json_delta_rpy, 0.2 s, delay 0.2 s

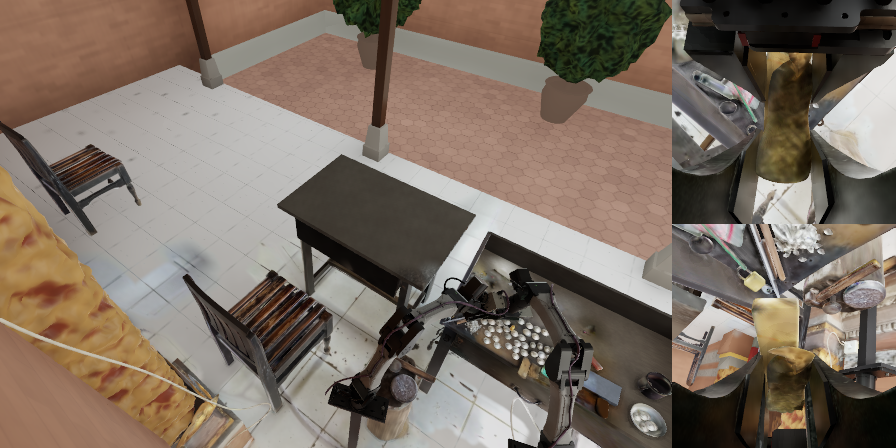R 412 -79 141, 7 35 -93, -92 -33 -20, 36. L 395 -38 156, 41 -62 -67, -91 -35 -22, 36. Camera -433 259 1379, 66 21 -72, 30 -95 0

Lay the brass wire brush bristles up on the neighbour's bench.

{"right": {"rotation": {"roll": 0.2, "pitch": 0.4, "yaw": 0.4}, "grip": 0.71}, "left": {"position": {"x": -1.7, "y": 1.1, "z": -1.1}, "rotation": {"roll": 0.2, "pitch": 0.2, "yaw": 0.0}, "grip": 0.00}}
